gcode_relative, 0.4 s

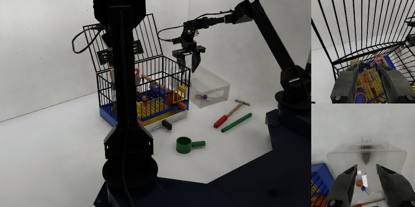R 542 -312 71, -2 -2 -100, -12 -99 2, 44. L 476 58 225, 69 -39 -61, -33 -92 21, 36. Camera -485 553 668, 72 -48 -50, -56 -83 0

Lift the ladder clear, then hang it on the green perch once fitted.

T1 G91 G1 X0.0 Y0.0 Z0.0 A0.0 B0.0 C0.0 S44.5
T2 G91 G1 X-5.7 Y-10.3 Z5.5 A9.4 B8.1 C1.6 S27.1
